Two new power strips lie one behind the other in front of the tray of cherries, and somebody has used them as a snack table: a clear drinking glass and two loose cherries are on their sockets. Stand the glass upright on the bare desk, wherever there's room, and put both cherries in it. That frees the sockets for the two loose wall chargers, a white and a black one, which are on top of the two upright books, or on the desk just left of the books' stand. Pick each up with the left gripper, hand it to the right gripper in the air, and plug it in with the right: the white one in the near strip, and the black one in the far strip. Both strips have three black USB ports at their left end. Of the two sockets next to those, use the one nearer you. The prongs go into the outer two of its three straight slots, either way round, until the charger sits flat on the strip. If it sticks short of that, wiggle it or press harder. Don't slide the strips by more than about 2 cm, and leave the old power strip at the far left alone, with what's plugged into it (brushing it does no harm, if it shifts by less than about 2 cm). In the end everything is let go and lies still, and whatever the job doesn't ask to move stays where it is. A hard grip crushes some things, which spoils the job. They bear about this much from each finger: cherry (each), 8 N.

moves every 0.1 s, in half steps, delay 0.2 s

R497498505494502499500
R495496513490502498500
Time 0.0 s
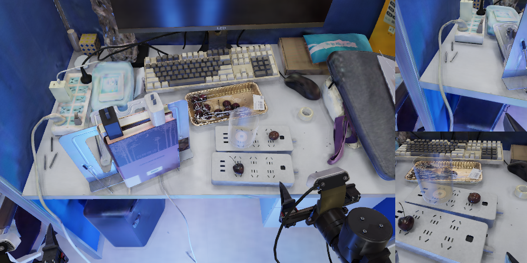C556 R551651318473528592596504527088 L409654289478526594597501523088

R490480529484506499494
R485470542478508497494
R483466550472508498488
R483470552470510498488
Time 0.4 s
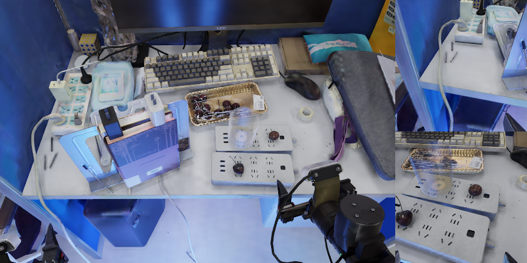C556 R549651322475543587597504525083 L409654289478526594597501523088

R481474549466510497488
R482480547462510494488
R484486546462510494488
R485488544462510494489
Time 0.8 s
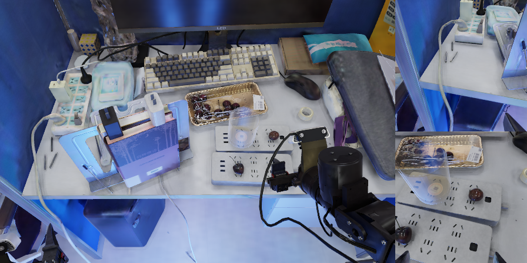C556 R545646332482562576598506519065 L409654289478526594597501523088

R482498545460510494489
R480504547460510494493
R480510549460510494493
R480512549460510494495
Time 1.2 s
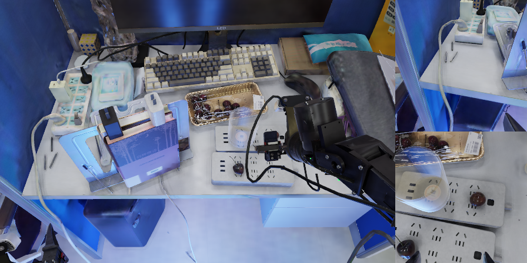C556 R541645343488579560599506512050 L409654289478526594597501523088

R480512547460508494493
R484510538464508495495
R489508524472506496500
R490506516478506497495
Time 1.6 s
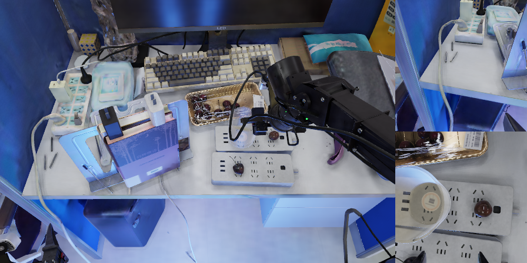C556 R537647354495591540600503505042 L409654289478526594597501523088

R491504514480504498495
R493502513482504498500
R496502509484504499500
R496500507488504499500
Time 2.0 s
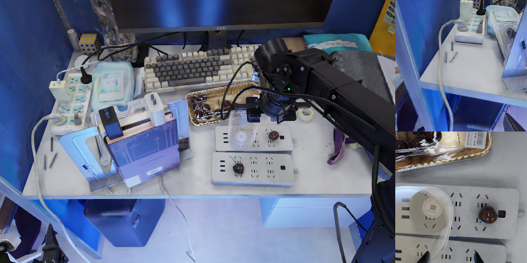C556 R535649359498596529600502502037 L409654289478526594597501523088

R495500503490502500500
R495498503490502500500
R495500505490502500500
R497500505490502500500
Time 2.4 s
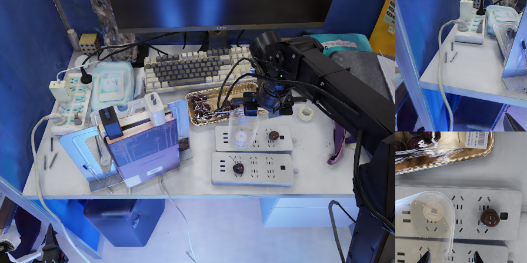C556 R534649361499597524600501501037 L409654289478526594597501523088

R498500500492502498500
R501498496
R501496494
R499496494
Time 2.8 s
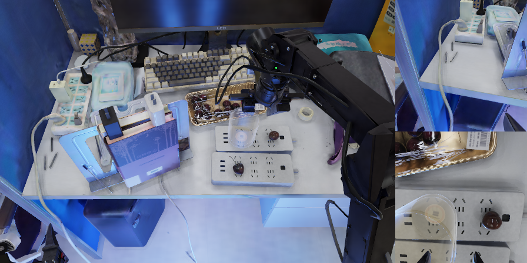C556 R534650362499598520600501500037 L409654289478526594597501523088

R499496494
R499496494
R499496496
R500496498
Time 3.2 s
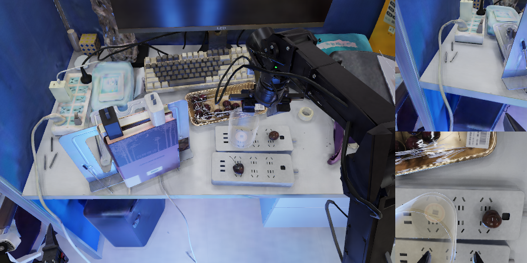C556 R534650362500598519600500500037 L409654289478526594597501523088

hold
hold
R500504502502500500495
R500512502502500500495
R499528504502500502488
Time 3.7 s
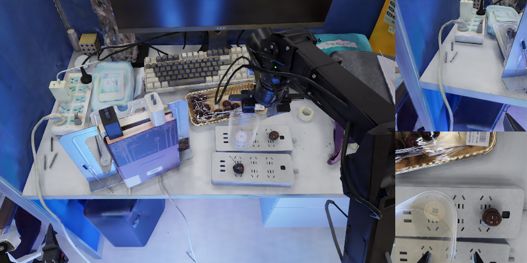C556 R534650362500598519600500500035 L409654289478526594597501523088

R499540506502500502490
R498534508502500502494
R498524508
R499514506502500500494
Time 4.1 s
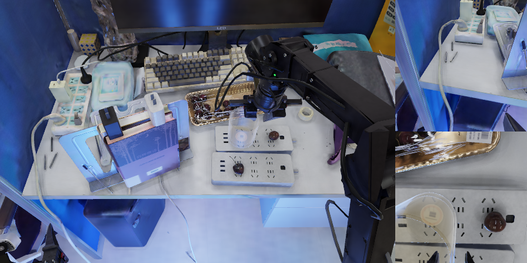C556 R534655362499598519600501499023 L409654289478526594597501523088

R502510502500500500494
R502506502500500500489
R500506502500500500491
R502506502500500500493
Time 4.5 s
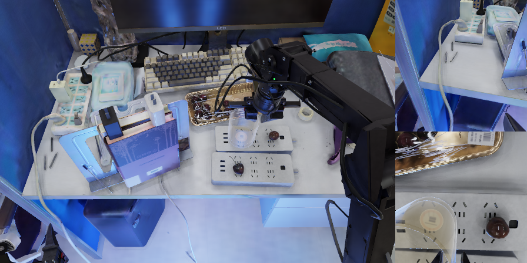C556 R534656362499598520600501499013 L409654289478526594597501523088

R502506502498500500495
R500506500498500500495
R502506500500500498495
R502506500
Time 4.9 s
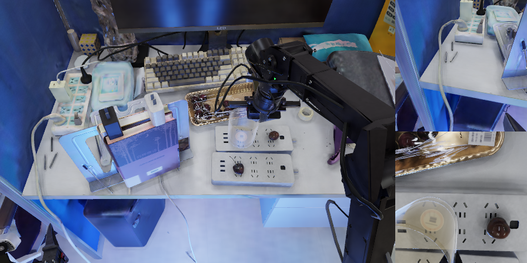C556 R534656362498598520600502499006 L409654289478526594597501523088

R504496501500500498504
R504484503
R502464500
R502444500
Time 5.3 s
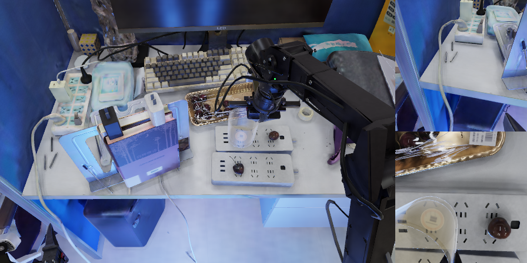C556 R534656362498598519600502499005 L409654289478526594597501523088

R498442500
R496454497
R497474495
R496484497
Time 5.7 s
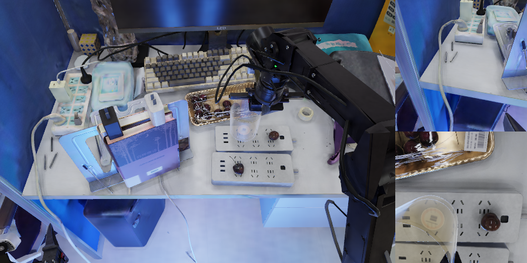C556 R534649363500598519600500499005 L409654289478526594597501523088

R494486499
R494486499
R494486499
R494486501
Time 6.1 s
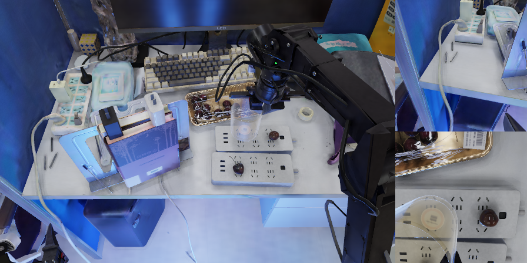C556 R535648363501598518600500499005 L409654289478526594597501523088

R496490501
R496492499
R498494500
R498494500
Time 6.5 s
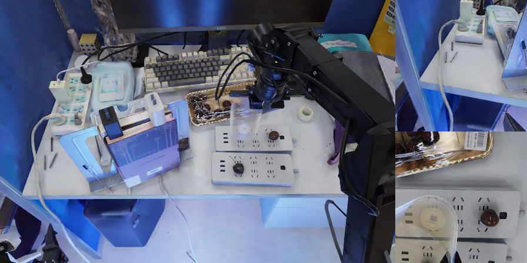C556 R534648363500598519600501499005 L409654289478526594597501523088

R498496500
hold
hold
hold
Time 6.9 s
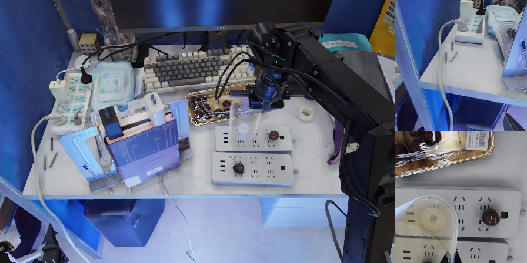C556 R534647363499598519600501499005 L409654289478526594597501523088

R516500499
R531500498
R556500497
R574502499
R570504498
R568504498
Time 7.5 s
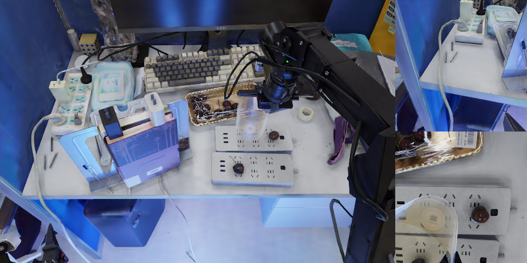C556 R543646362499598519600502498005 L409654289478526594597501523088

R568504496
R574504497
R578504498
R576504498
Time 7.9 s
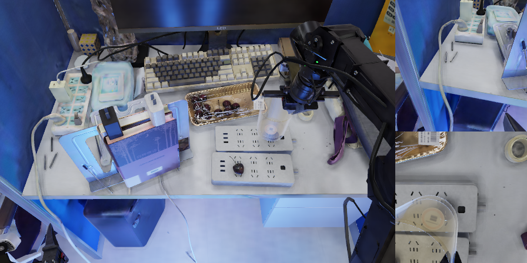C556 R556646361499598519600502498005 L409654289478526594597501523088

R574504497
R572508497
R575510495
R568510496
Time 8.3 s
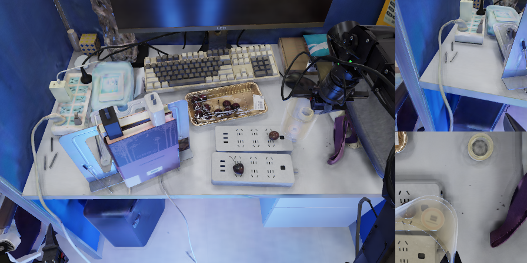C556 R571646360499598520600502497005 L409654289478526594597501523088

R558528496
R552550497
R531542498
R516550503
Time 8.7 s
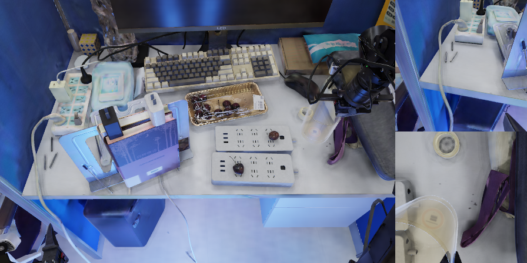C556 R584650359499598519600502498005 L409654289478526594597501523088

R505568505
R502558500
R501546504
R501540504
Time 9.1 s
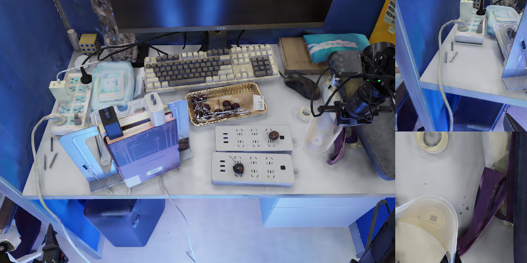C556 R586659358498598519600502499005 L409654289478526594597501523088

R502536502
R500528500
R500516500498500502520
R498512500498500502520
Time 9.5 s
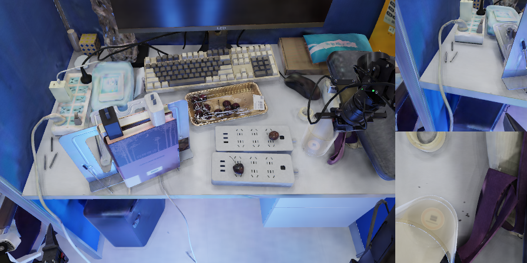C556 R586663359498598520600502499005 L409654289478526594597501523088

R498512498498500502513
R501514496
R501514496
R501512494
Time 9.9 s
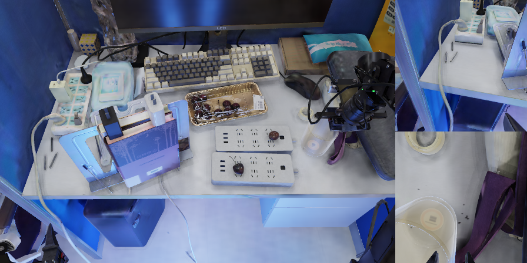C556 R586663360498598521600502499024 L409654289478526594597501523088

R501508496
R500490498
R500474498
R486454499496500499500
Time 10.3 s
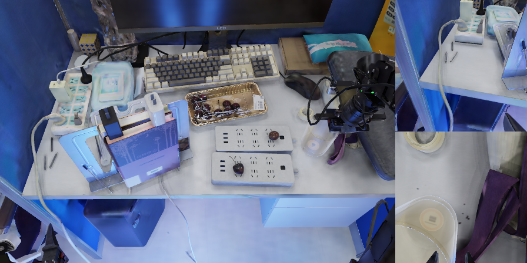C556 R586664359498598520600503499024 L409654289478526594597501523088

R470442498
R446454497492500498512
R432472494488502498512
R436486495486502497507
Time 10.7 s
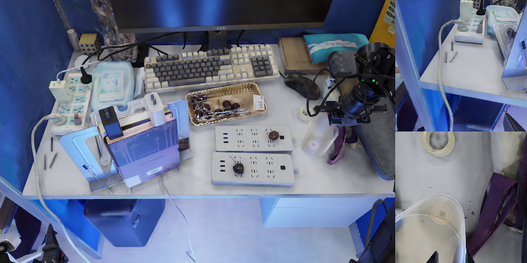C556 R581656360497598518600503500029 L409654289478526594597501523088

R436496493486502497508
R434498492486504497508
R431496496486504497500
R431508496486504497500
